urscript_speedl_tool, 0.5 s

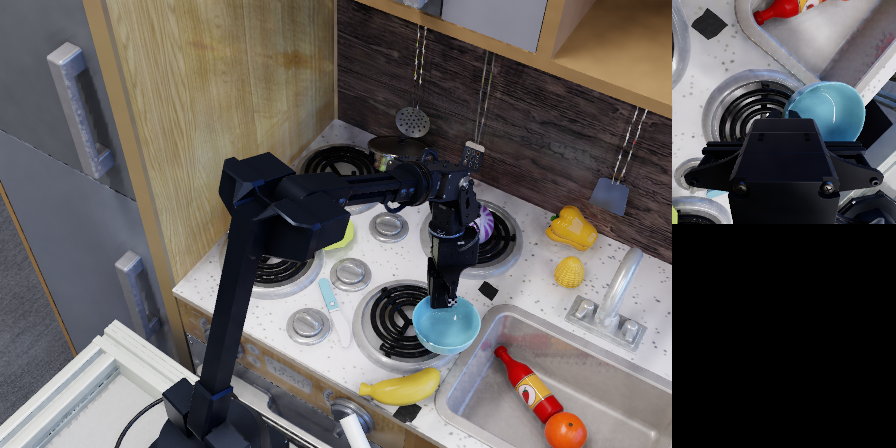R 122 798 574, 1 96 -27, 11 -27 -96, 4. Camera 874, 0 76 65, 100 0 0

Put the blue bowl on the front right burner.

speedl(in_tool([-0.059, -0.073, -0.001, 0.03, -0.01, -0.01]), a=5)
rq_move(255)
